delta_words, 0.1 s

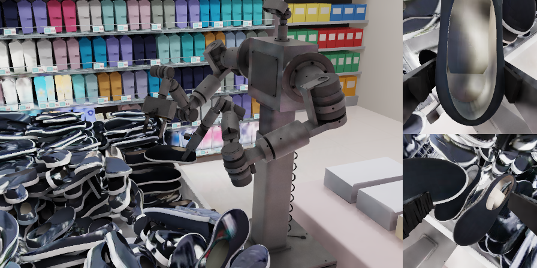R -231 660 1824, -26 88 -39, -83 0 55, 90. L -67 716 1697, -48 85 22, 27 -10 96, 57. Camera 1068, 0 34 94, 100 0 0

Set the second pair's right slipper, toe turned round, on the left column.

R right 11 near 5 ccw 9 close 1 L left 13 up 1 away 2 cw 9 close 41
